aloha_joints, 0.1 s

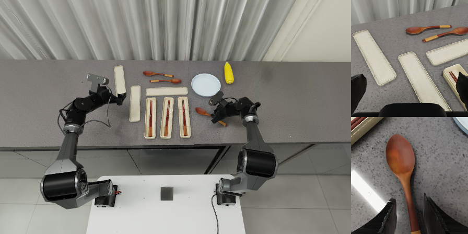R joints -8 85 -61 33 54 -71, 341 -239 53, 38 37 -85, 72 -70 2, 24. L joints 9 74 -62 -46 36 53, 385 232 169, 78 -31 -54, -37 -93 1, 97. Camera -134 -23 826, 51 -2 -86, -1 -100 2
[0.157, 1.293, -1.074, -0.796, 0.634, 0.928, 1.00, -0.148, 1.486, -1.056, 0.583, 0.944, -1.246, 0.25]

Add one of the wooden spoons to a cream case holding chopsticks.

[0.157, 1.293, -1.074, -0.796, 0.634, 0.928, 1.00, -0.152, 1.492, -1.065, 0.674, 0.930, -1.267, 0.25]
